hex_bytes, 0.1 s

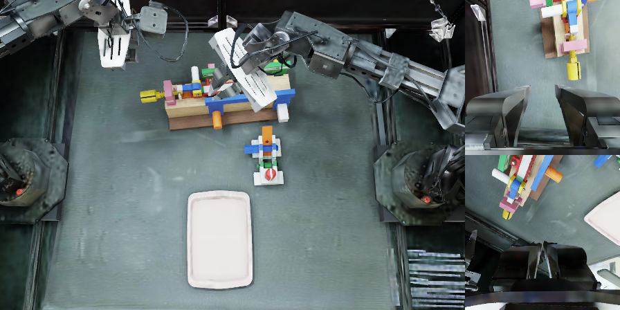R -24 733 310, -49 86 -10, 55 22 -81, 1. L -200 794 433, 24 97 8, -2 9 -100, 29. Camera 993, 1 97 25, 100 -1 0

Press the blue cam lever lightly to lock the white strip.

8987F981C7DC866868FAA87985D8717EB8297AC838
